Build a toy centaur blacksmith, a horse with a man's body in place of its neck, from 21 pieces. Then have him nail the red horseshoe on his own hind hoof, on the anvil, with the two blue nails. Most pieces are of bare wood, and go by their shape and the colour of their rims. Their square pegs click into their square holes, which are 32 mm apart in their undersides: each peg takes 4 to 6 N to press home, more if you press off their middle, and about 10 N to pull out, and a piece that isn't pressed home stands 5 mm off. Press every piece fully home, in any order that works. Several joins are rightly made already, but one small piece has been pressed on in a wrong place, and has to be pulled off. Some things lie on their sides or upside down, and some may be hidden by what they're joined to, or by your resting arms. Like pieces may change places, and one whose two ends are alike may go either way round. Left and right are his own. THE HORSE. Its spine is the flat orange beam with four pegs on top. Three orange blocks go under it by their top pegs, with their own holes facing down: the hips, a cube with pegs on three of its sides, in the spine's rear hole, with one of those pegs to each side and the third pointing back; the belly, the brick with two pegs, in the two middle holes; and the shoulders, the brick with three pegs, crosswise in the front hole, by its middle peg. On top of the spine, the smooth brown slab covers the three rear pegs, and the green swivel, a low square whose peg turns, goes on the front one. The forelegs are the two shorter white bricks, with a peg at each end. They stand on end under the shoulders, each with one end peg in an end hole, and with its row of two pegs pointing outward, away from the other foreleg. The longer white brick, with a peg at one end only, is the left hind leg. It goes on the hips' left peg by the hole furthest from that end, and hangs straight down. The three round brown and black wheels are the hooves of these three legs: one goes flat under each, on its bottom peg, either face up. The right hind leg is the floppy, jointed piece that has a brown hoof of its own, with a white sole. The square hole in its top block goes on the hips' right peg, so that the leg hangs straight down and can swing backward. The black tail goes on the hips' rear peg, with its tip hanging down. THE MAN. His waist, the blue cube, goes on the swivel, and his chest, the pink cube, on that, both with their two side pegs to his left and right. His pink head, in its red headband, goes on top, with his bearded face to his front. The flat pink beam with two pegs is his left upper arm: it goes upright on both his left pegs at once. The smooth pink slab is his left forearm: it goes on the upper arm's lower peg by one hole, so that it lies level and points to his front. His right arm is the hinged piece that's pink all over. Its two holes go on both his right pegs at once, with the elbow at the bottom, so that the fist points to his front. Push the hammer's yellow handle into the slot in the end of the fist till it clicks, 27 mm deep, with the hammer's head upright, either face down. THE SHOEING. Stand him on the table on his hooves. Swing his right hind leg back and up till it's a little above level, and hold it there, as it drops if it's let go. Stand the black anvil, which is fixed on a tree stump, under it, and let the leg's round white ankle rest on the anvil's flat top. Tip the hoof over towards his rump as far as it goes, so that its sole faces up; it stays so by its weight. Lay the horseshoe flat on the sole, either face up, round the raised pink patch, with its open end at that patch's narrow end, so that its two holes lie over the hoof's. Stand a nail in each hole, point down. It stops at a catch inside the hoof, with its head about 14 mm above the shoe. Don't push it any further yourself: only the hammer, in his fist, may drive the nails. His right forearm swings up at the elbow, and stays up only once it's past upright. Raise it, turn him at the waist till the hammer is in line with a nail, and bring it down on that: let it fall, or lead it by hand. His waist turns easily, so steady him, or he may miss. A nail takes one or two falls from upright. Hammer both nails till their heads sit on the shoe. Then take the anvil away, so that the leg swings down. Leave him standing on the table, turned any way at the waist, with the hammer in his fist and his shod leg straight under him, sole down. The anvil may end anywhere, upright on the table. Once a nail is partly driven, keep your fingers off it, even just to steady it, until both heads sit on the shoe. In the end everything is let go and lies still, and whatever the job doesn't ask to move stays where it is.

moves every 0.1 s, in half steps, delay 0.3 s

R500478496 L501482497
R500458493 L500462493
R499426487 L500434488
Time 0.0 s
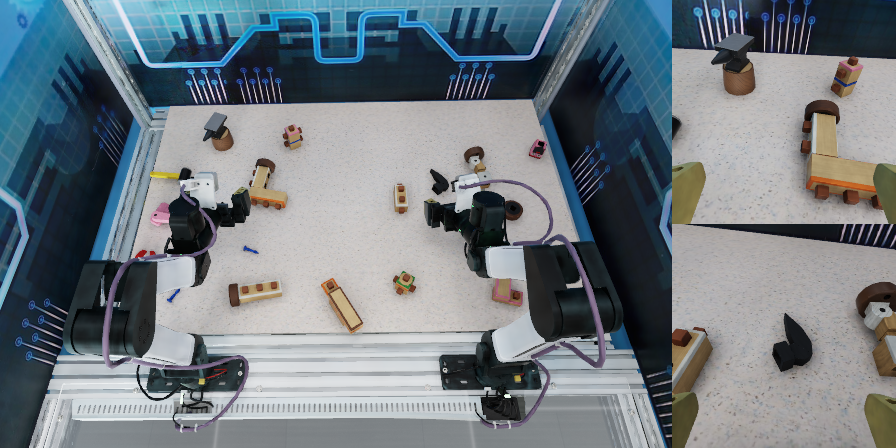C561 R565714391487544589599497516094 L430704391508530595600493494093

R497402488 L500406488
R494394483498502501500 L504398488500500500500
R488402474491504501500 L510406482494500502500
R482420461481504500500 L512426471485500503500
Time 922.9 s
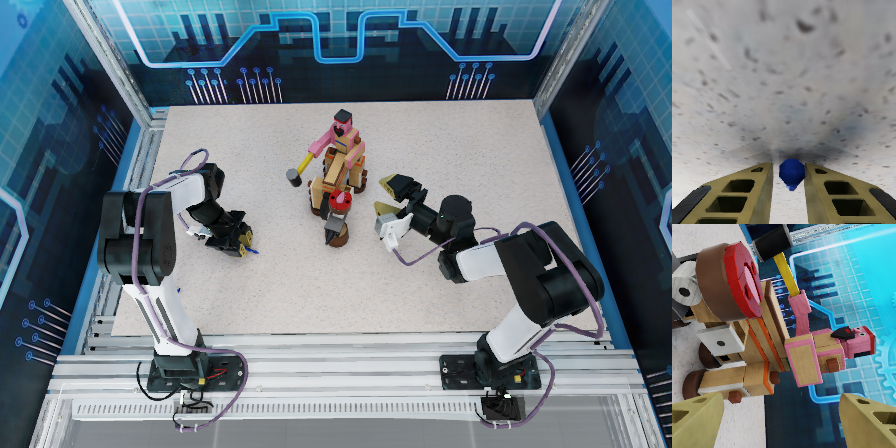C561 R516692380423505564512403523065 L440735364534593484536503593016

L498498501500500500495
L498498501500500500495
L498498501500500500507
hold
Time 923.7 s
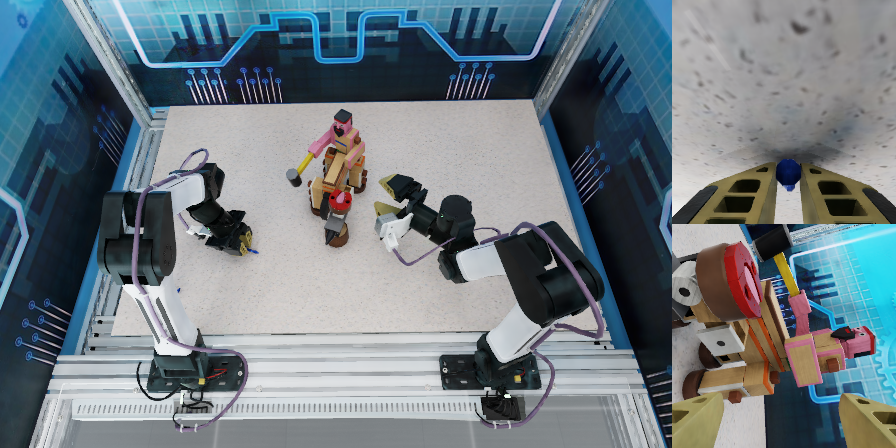C561 R516692380423505564512403523065 L440735364534593484536503593012

L499410465507506503500
L504380457512510504500
L516392466521520508500
L526420474526530512500
L532448484530536514500
L528460492534536516500
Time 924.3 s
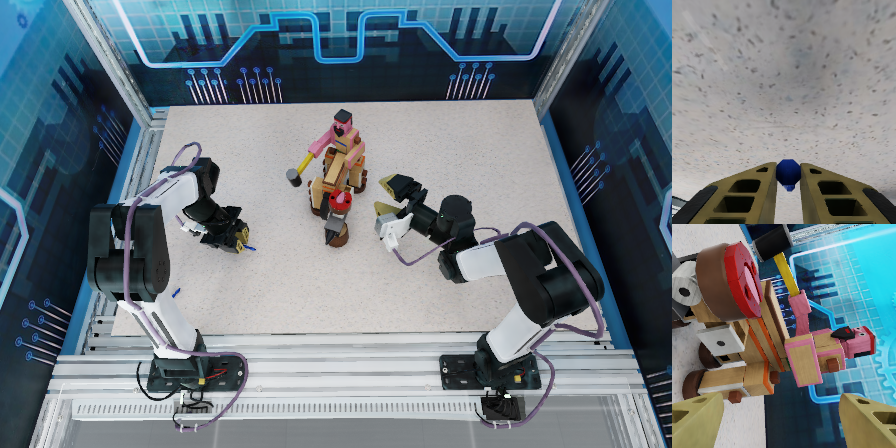C561 R516692380423505564512403523065 L441724362534593489537498593012

L525462498538536518500
L524466504542536518500
L525466513547536517500
L525466517550534518500
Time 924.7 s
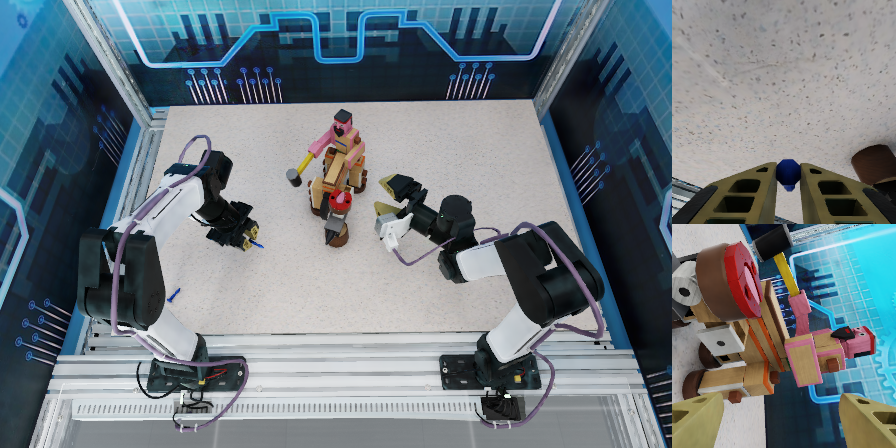C561 R516692380423505564512403523065 L448715360530595496552487584012

L526464522551534517500
L528462525553534516500
L527462528555534515500
L528460529555534515500
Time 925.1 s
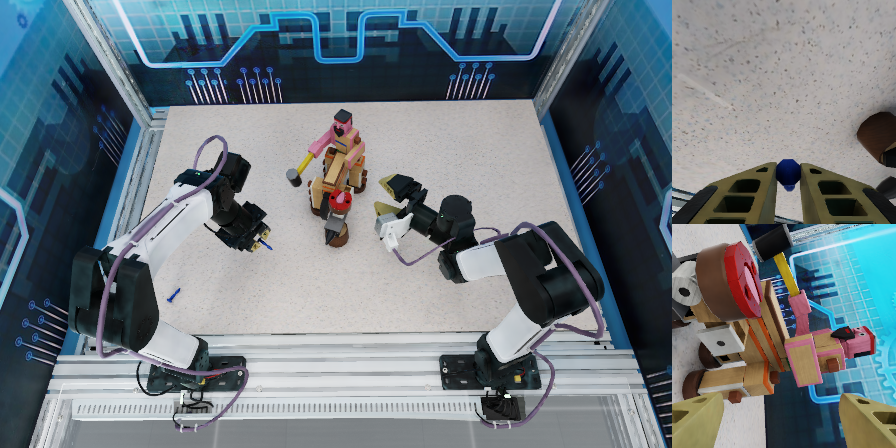C561 R516692380423505564512403523065 L455710358525597506568478570012

L528458529556534514500
L530454533558534513500
L530452533558534513500
L533448536560534512500
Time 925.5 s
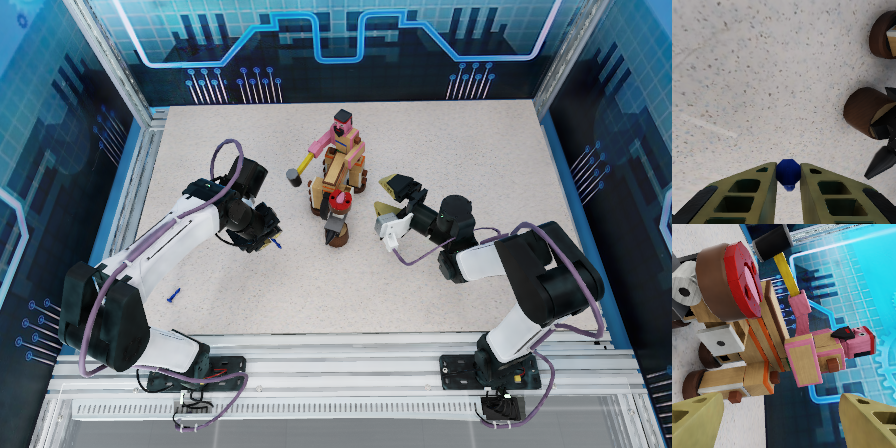C561 R516692380423505564512403523065 L462706359522595520581470551012

L534446535560534512500
L534444535561532511500
L537442536561532511500
L538438537562532508500
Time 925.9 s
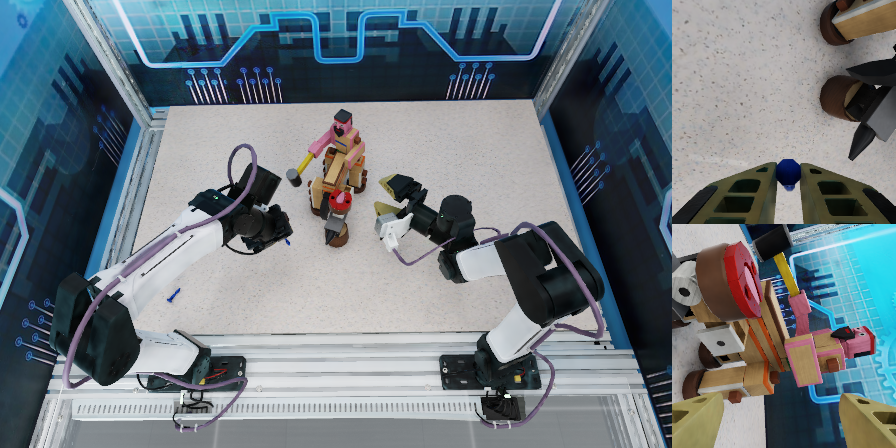C561 R516692380423505564512403523065 L468702359523591533590467528012

L538436537562532508500
L540434536564532507500
L542430535563532505500
L543426534564532504500
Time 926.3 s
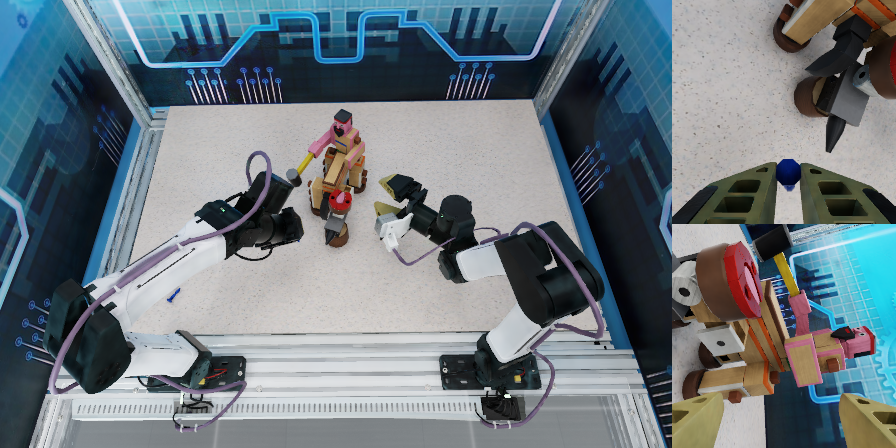C561 R516692380423505564512403523065 L475698360526585546595469504012

L544424536564532504500
L545422533564532504500
L545420533563532502500
L544418531565532501500
